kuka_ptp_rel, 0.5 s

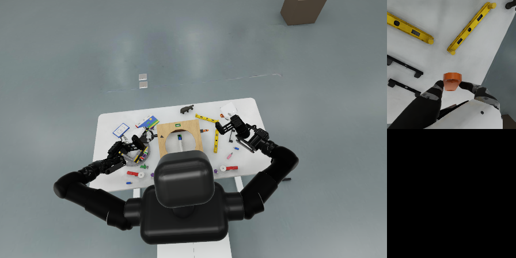R joints 70 -47 8 87 -105 10 -20, 540 -261 134, 32 -1 -95, 90 31 31, 23, tips -3 143 198, -3 169 212, -19 118 166, -41 123 160, -62 131 156. L joints -68 61 9 -101 54 22 2, 443 170 123, 16 -79 -60, 98 3 22, 16, tips 13 123 200, 15 160 215, 27 115 170, 49 119 164, 70 124 158. Camera -108 -35 1151, 49 -3 -87, -8 -100 -1

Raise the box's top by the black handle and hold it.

R: PTP_REL {A1 -10.35, A2 -4.44, A3 4.04, A4 4.43, A5 7.73, A6 -17.25, A7 5.77}
R: GRIP(0.0)
L: GRIP(0.0)
